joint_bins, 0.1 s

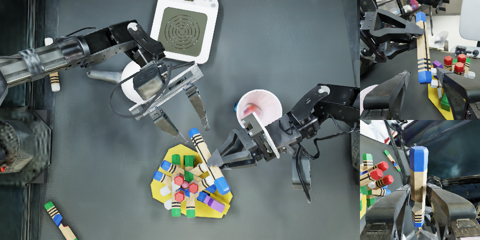R joints -19 -6 45 -68 -56 -17, -30 -34 239, -52 84 -13, 32 33 89, 22. L joints 32 20 15 -85 83 131, 27 4 210, -83 -54 -13, -53 84 -13, 37. Camera 7 -5 863, 7 6 -100, 0 -100 -6

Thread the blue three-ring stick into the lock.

128 128 128 128 128 128 0 128 128 128 128 128 128 135
